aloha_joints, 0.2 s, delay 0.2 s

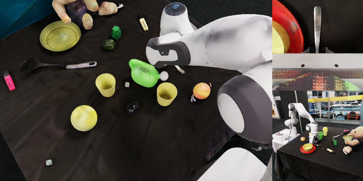R joints -8 24 -13 -115 0 143 26, 570 -222 22, 0 -11 -99, 0 99 -11, 22. Camera 244 245 761, 35 -30 -89, -64 -77 1
[-0.141, 0.419, -0.221, -2.015, 0.007, 2.489, 0.451, 0.27]

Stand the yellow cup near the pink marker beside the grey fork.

[-0.130, 0.340, -0.228, -2.013, -0.010, 2.403, 0.460, 0.27]
